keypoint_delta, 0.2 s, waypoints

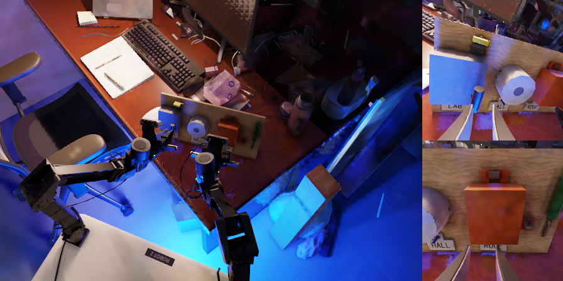R 29 1124 641, 25 35 90, 96 0 -27, 30. L -153 1086 677, 48 28 83, 86 -32 -39, 23. Camera 1244, 0 86 51, 100 0 0

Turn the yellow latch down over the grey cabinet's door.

R488496489503544477488543481 L503493499486494511496503499
